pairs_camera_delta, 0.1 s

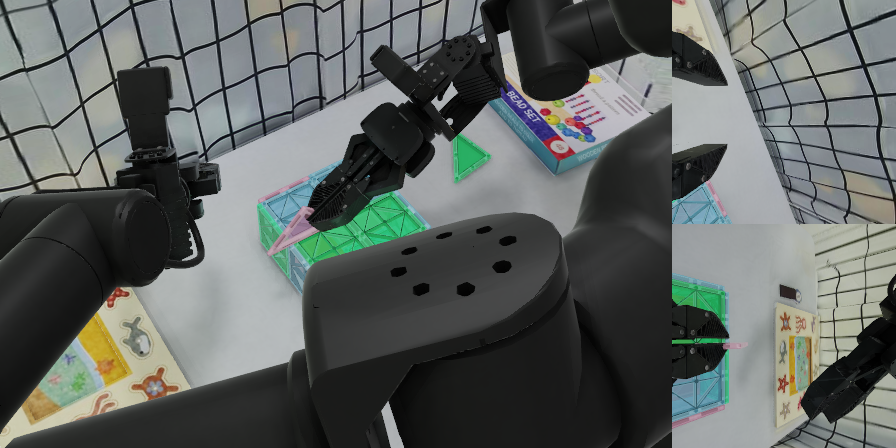R -23 -12 1002, -71 70 11, -55 -64 53, 6. L -189 -54 967, -12 -18 98, 99 -12 10, 64. Camera 872, 0 -64 -77

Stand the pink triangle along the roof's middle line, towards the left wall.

R: grip=-6 | L: position x=+0 y=+0 z=+0 grip=-2
